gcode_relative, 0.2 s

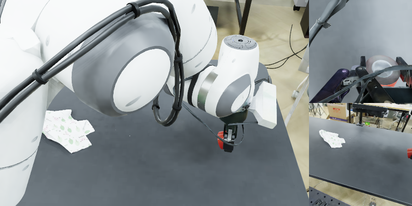R 466 -402 74, 2 -10 -99, -99 12 -4, 52. Camera -120 -271 794, 70 10 -71, 14 -99 0

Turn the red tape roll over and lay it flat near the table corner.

G91 G1 X-12.5 Y-13.7 Z0.0 A6.7 B-0.8 C-4.7 S11.5
